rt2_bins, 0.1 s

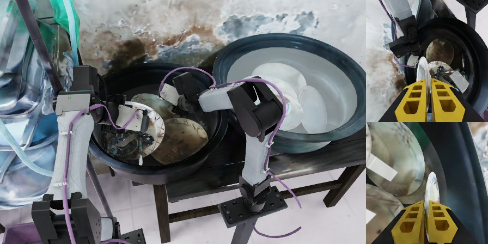R 436 -125 97, 75 2 -66, 53 -63 57, 4. L 232 69 296, 27 -69 -67, -64 39 -66, 4. Camera -362 129 945, 62 -21 -76, -32 -95 0

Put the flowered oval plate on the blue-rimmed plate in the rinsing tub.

0 127 131 140 128 127 127 255 128 128 128 128 128 128 255
